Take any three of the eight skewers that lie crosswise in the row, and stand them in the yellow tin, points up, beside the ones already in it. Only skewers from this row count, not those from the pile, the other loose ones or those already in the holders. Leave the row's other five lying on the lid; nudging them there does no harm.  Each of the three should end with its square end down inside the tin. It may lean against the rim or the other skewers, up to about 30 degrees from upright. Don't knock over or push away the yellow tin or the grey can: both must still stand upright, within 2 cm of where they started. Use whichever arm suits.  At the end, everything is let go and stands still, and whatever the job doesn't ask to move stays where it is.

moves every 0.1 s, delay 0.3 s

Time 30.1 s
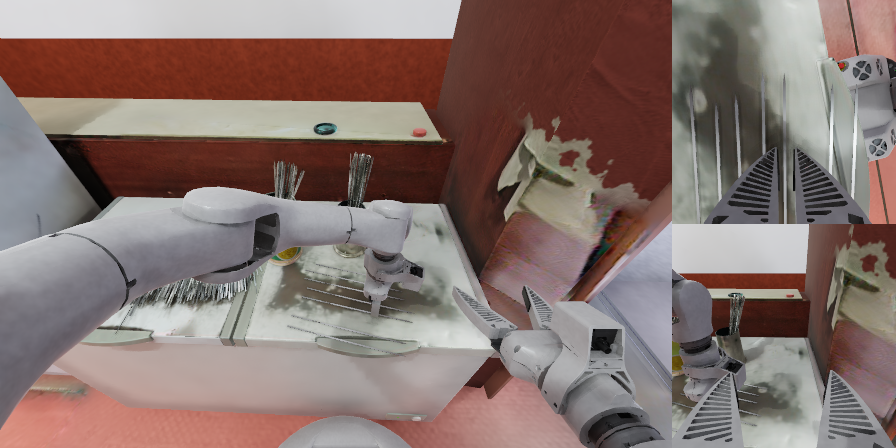C541 R570609329499536593600500500119e550558167 L525674356499600501472501404019e466547317 E500542

L501503500500500500494
L502505501500500500494
L502507499
L502507498
L501506498
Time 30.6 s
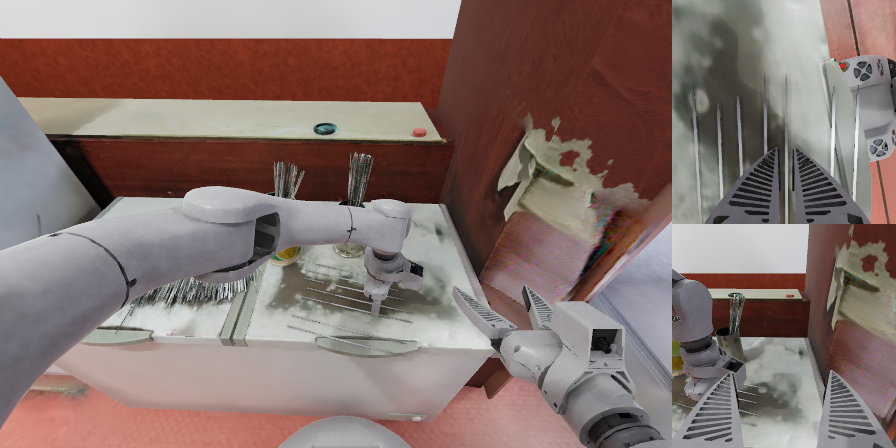C541 R570609329499536593600500500119e550558167 L526674357499600502472501404013e466547317 E500542

L500505499e507498499
L499504499e506498499
L500501502
L500503501
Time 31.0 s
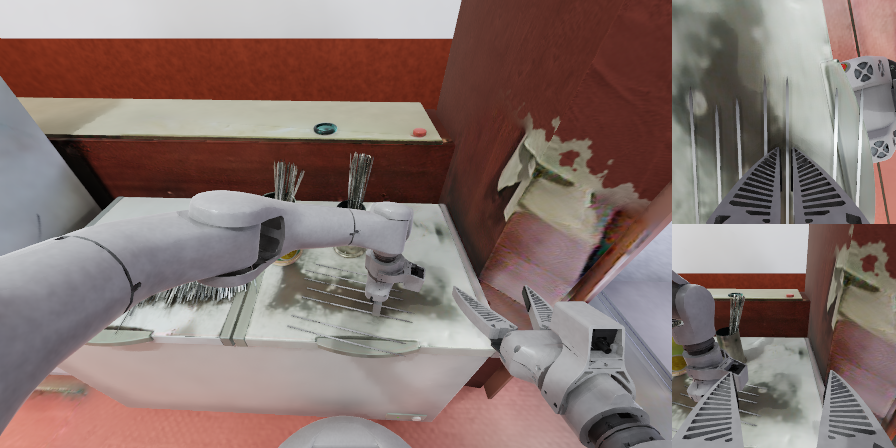C541 R570609329499536593600500500119e550558167 L526677356499600501472501404013e468548317 E500542

L500503500
L500502499
L500502499
L499502499
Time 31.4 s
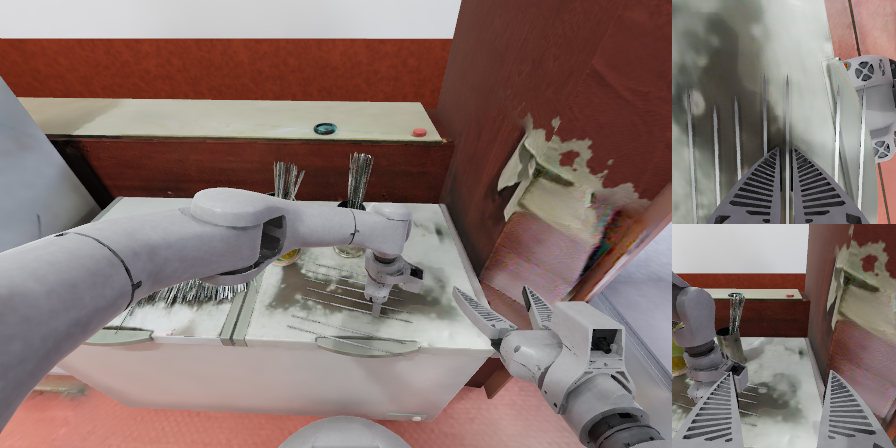C541 R570609329499536593600500500119e550558167 L526677357500600502472501404013e468547316 E500542

hold
hold
L499501499499500501495
L499502499499500501495
